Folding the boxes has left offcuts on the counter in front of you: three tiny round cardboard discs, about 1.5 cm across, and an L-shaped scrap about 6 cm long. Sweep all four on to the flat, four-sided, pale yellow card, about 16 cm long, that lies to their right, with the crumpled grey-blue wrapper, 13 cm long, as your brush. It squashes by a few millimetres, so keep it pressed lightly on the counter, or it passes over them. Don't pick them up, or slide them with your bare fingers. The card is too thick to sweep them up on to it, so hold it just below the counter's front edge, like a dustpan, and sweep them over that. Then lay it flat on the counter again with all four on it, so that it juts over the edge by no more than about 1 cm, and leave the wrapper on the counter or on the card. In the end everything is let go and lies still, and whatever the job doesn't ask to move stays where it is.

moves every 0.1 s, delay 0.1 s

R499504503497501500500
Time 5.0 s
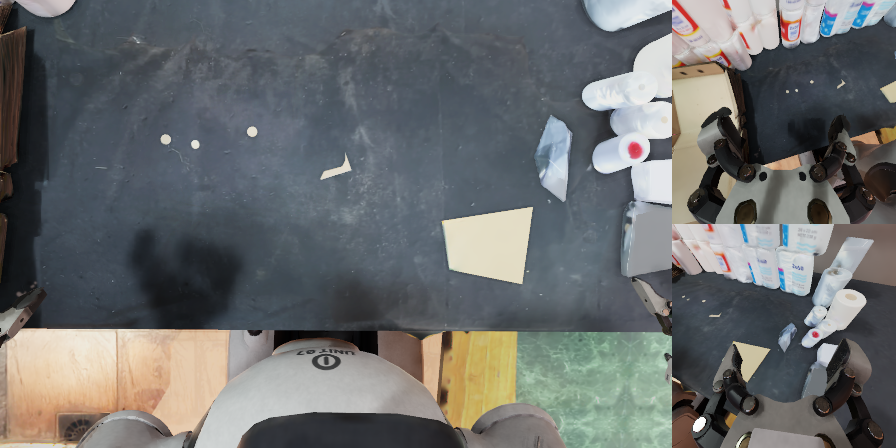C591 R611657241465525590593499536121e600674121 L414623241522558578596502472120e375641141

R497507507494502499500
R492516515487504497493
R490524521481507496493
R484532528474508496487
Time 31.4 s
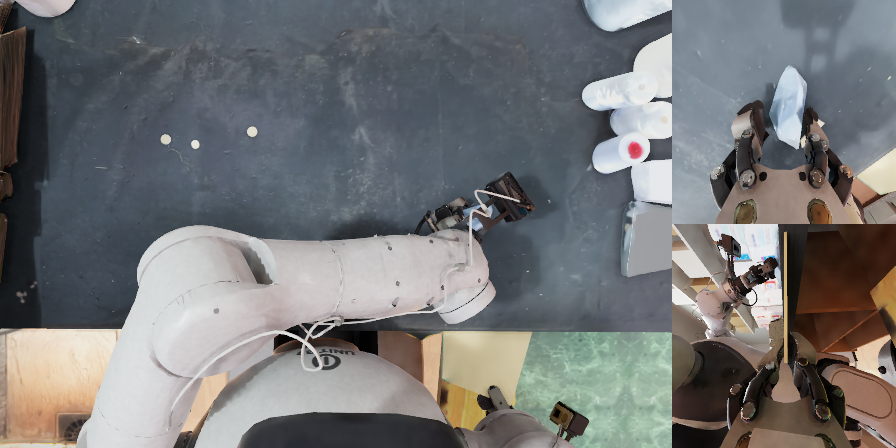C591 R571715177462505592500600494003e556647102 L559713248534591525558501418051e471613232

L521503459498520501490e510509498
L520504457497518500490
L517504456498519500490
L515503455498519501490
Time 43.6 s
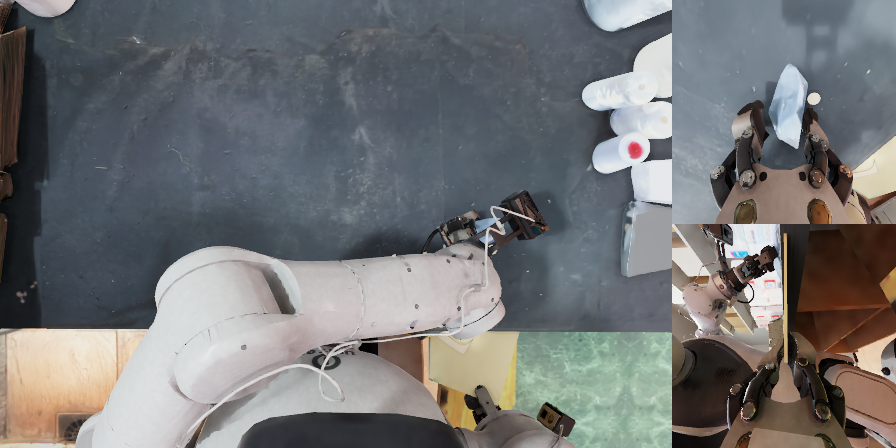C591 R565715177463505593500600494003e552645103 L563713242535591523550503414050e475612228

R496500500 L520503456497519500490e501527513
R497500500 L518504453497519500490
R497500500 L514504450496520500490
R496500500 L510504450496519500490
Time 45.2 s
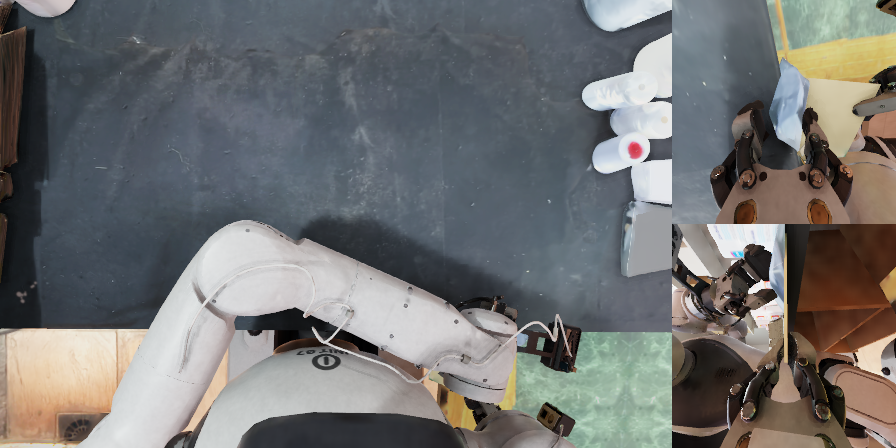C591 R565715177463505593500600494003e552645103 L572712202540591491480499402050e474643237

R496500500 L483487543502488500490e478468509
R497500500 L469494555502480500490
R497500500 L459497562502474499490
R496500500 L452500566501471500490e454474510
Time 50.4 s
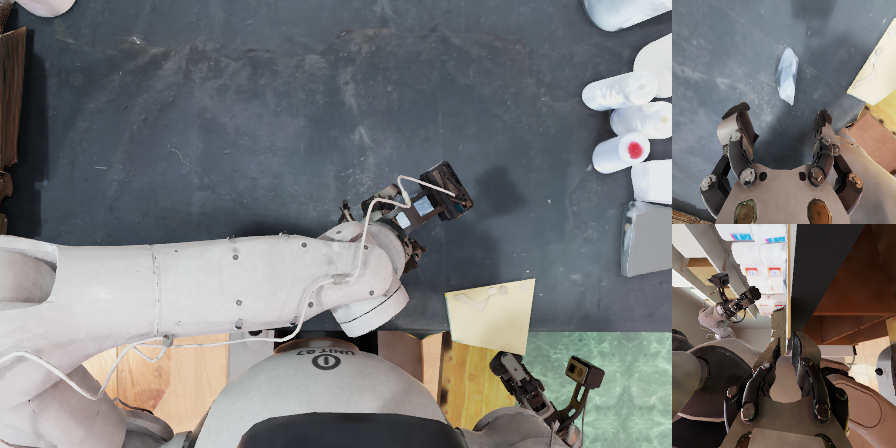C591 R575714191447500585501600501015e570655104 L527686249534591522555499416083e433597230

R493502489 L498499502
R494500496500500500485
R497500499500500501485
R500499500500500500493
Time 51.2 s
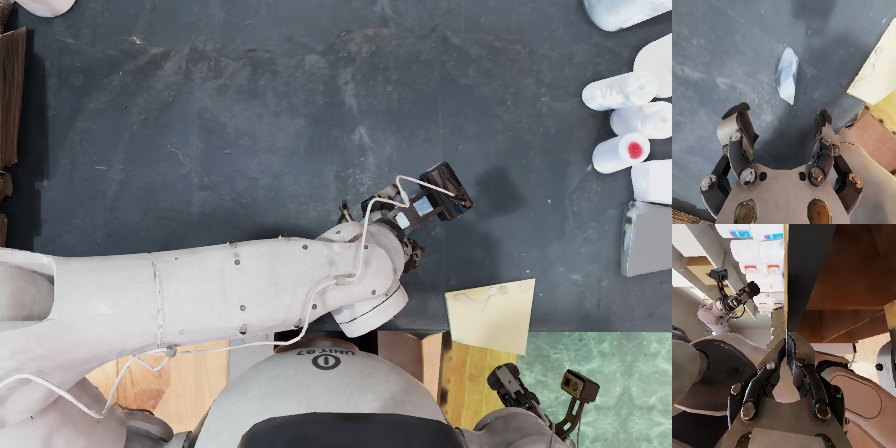C591 R574714186447500585500600500000e568653103 L527686249534591522555500417083e434594228

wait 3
R500500505
R500501511
R500500517
R501500520
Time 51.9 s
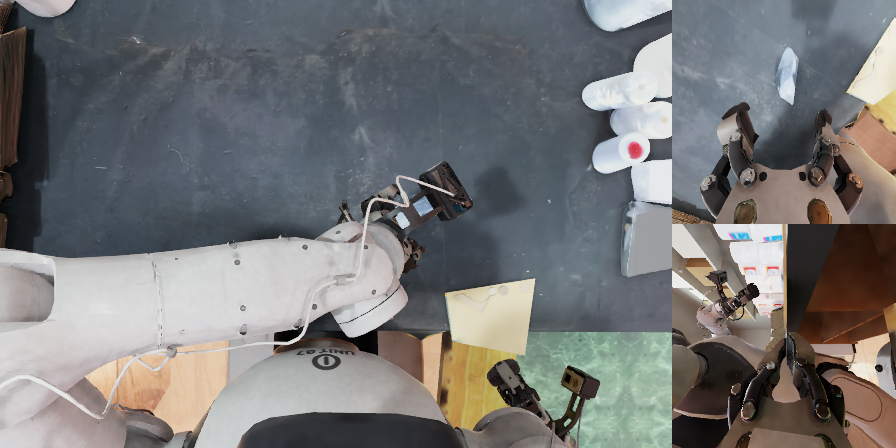C591 R574715189448501585500600499000e568654103 L527686249534591522555500416083e434594228

R501499520
R501499520
R500499516
R499499512
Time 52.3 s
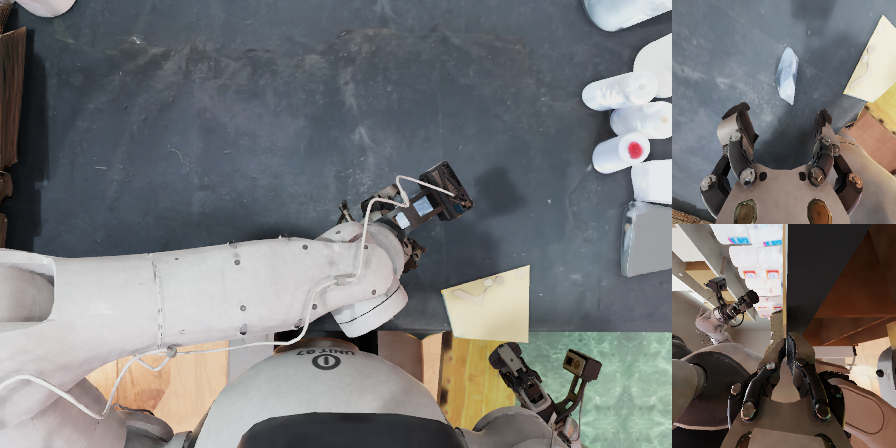C591 R575715196448501585500600499000e570657104 L527686249534591522555500416083e434594228

R499500509
R500500509
R500500505
R499499502
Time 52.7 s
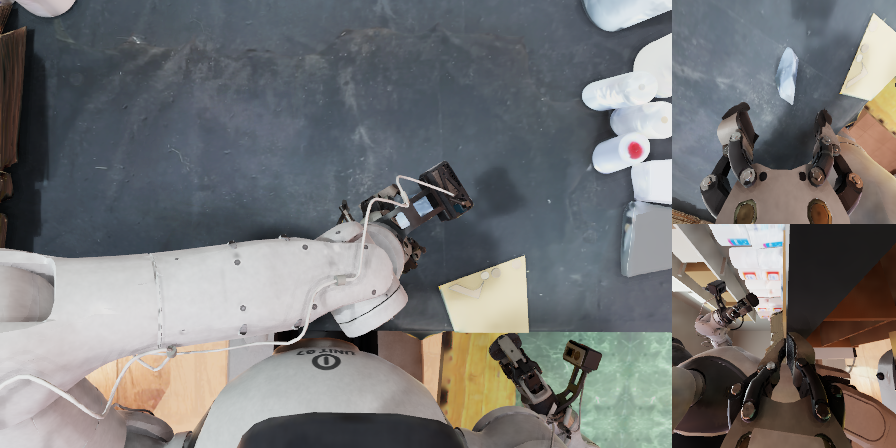C591 R575715200448501585500600499000e571659104 L527686249534591522555500416083e434594228

R503498496501501500500
R507497490501503500500
R515497476500506500523
R520496466499507500523
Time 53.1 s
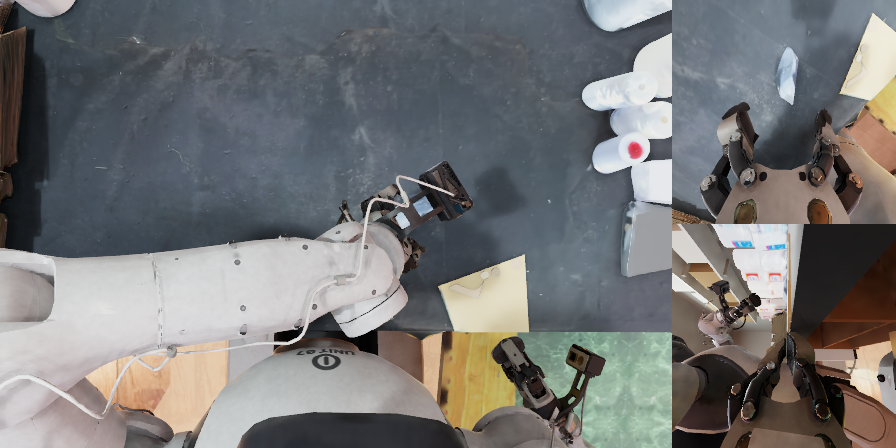C591 R577713197450499587500600501002e570657104 L527686249534591522555500416083e434594228

R517498470498506500531
R511499480498504500517
R505500490499502500509
R503501496
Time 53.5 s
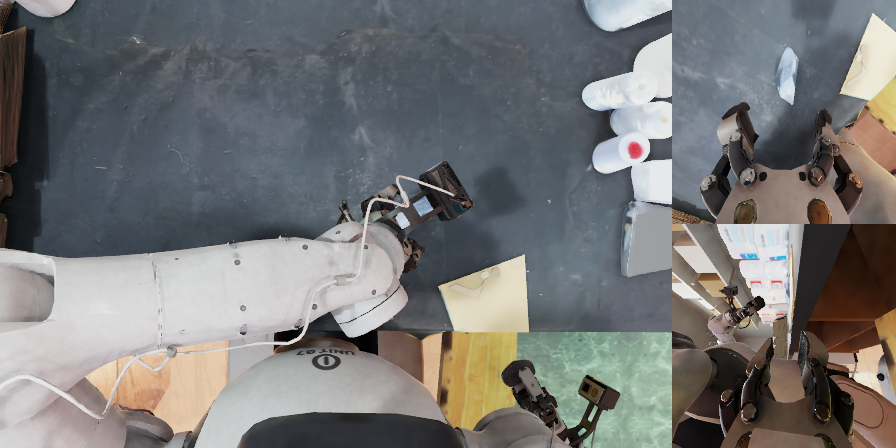C591 R582712187456500590500600500035e567652103 L527686249534591522555500416083e434594228

hold
hold
hold
hold
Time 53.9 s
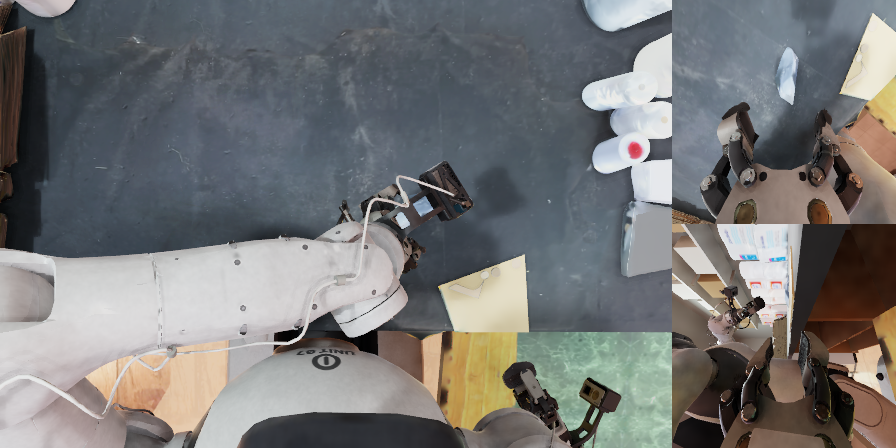C591 R582712187456500590500600500036e567652103 L527686249534591522555500416083e434594228

hold
hold
hold
hold
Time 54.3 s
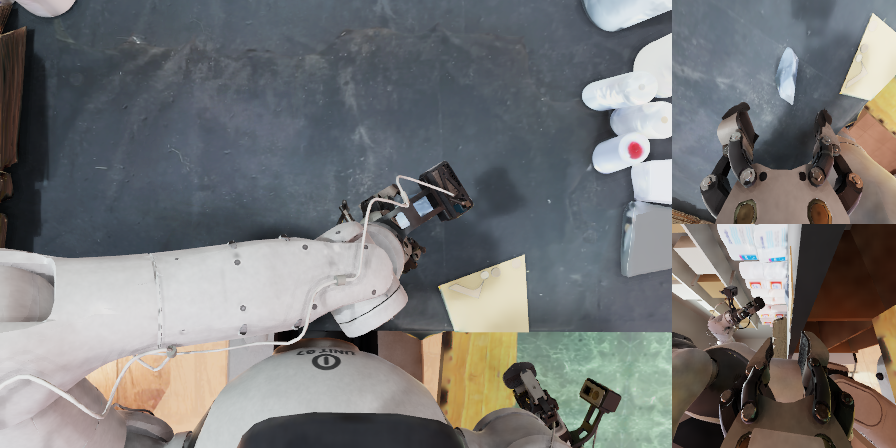C591 R582712186456500590500600500036e567652103 L527686249534591522555500416083e434594228

hold
hold
hold
hold
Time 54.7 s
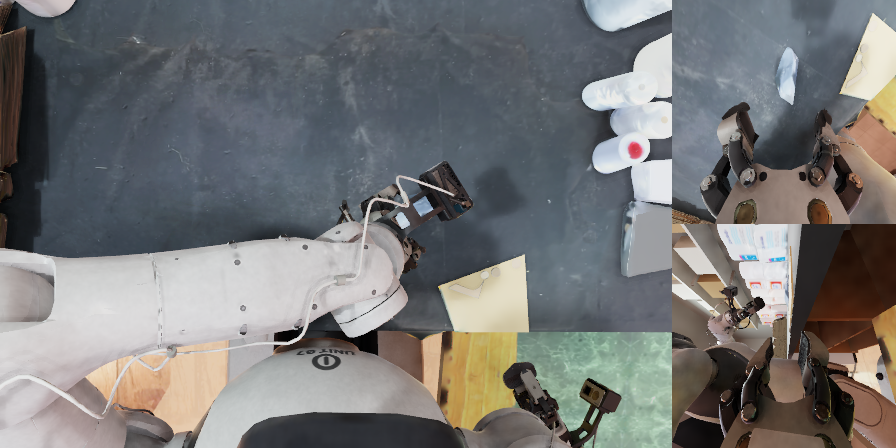C591 R582712186456500590500600500036e567652103 L527686249534591522555500416083e434594228

done
